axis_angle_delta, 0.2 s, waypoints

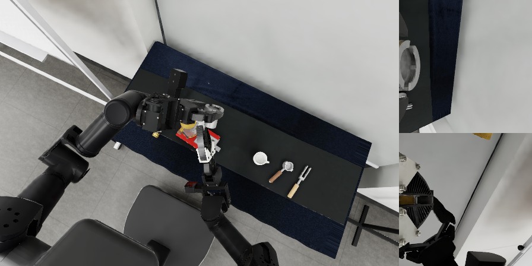R 483 21 335, 66 58 48, -62 5 79, 12. L 552 2 392, 59 -53 -61, -23 -83 51, 79. Camera 273 -83 1174, 22 12 -97, 45 -89 -1

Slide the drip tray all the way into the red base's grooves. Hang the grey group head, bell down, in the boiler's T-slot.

right position: -0.1 0.2 0.4; rotation: 0.32 -0.66 0.69 0.8; gripper: 0.0
left position: -0.1 0.0 0.0; rotation: 0.83 0.54 0.13 0.8; gripper: 8.2
